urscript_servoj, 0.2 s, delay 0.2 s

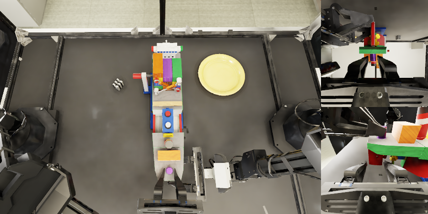R joints 27 34 46 -154 73 172, -126 -19 60, -3 99 -10, 100 3 5, 48. L joints -34 52 -40 54 111 64, -124 -11 139, 88 -3 -47, 3 100 0, 23. Camera -119 9 684, 32 0 -95, -1 -100 -1
servoj([0.4731, 0.5911, 0.8056, -2.6893, 1.2807, 3.0051]) # right
rq_move(63) # right
servoj([-0.5887, 0.9009, -0.6935, 0.9338, 1.9341, 1.1118]) # left
rq_move(162) # left

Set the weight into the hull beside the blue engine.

servoj([0.5252, 0.5655, 0.8624, -2.6499, 1.3182, 3.0208]) # right
rq_move(62) # right
servoj([-0.6190, 0.9511, -0.8270, 0.9528, 2.0005, 1.1702]) # left
rq_move(166) # left
